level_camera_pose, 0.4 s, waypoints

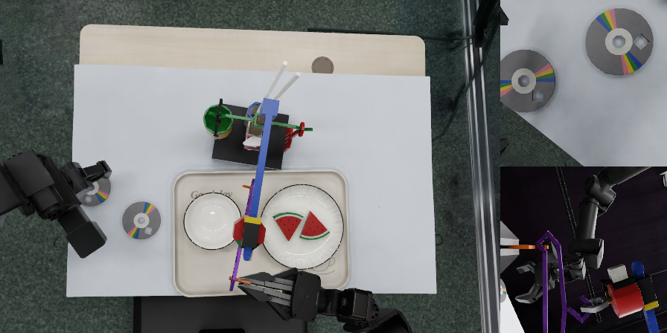R 52 684 -161, -95 -18 27, 22 28 94, 4. L -269 817 3, 0 100 -1, -83 -1 -56, 100. Camera 867, 8 100 6, 100 -8 0
R513671210405482527522528594004 L433704251500600499417499444100

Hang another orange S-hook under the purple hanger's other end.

R513674210405482526520527594000
